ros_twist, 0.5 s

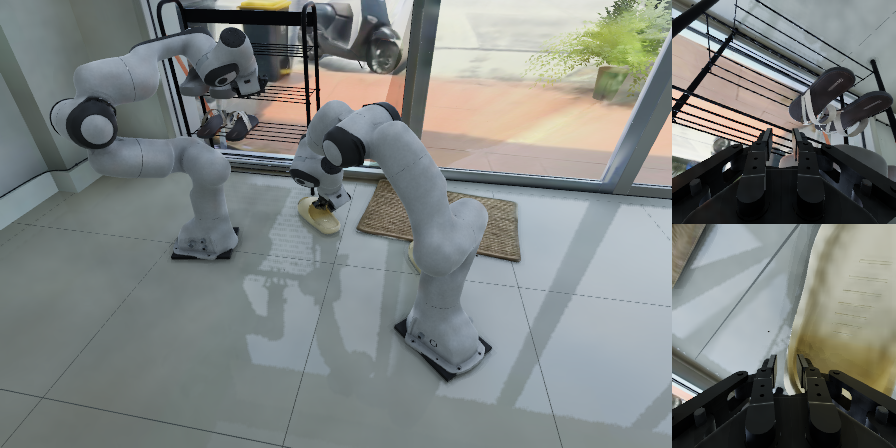R 361 147 47, 46 32 -83, -84 45 -29, 24. L 349 446 448, 61 37 -70, -66 73 -18, 24. Camera -754 -495 894, 71 38 -59, 48 -88 0

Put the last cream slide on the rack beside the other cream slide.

right_twist: {linear: {x: -0.044, y: -0.035, z: 0.085}, angular: {x: 0.00, y: 0.00, z: 0.00}}
right_gripper: {position: 0.024}
left_twist: {linear: {x: 0.007, y: -0.105, z: -0.086}, angular: {x: 0.05, y: 0.08, z: 0.13}}
left_gripper: {position: 0.024}
